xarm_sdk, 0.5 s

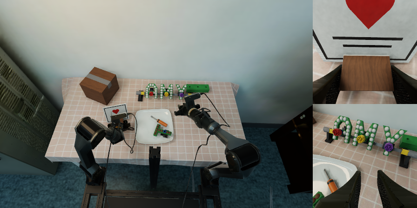R 348 -155 171, 72 29 -63, 37 -93 -1, 25. L 302 224 24, 70 20 -69, 26 -96 -1, 66. Camera -190 -1 1019, 54 -1 -84, 1 -100 2
right.set_servo_cartesian([348.1, -154.6, 170.8, -179.2, -51.2, 20.9])
right.set_gripper_position(215)
left.set_servo_cartesian([302.1, 224.4, 24.1, -179.2, -46.6, 14.6])
left.set_gripper_position(565)

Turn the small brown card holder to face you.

right.set_servo_cartesian([348.1, -154.6, 170.8, -179.3, -51.2, 21.0])
right.set_gripper_position(220)
left.set_servo_cartesian([304.1, 220.1, 24.1, -179.7, -46.5, 14.7])
left.set_gripper_position(215)
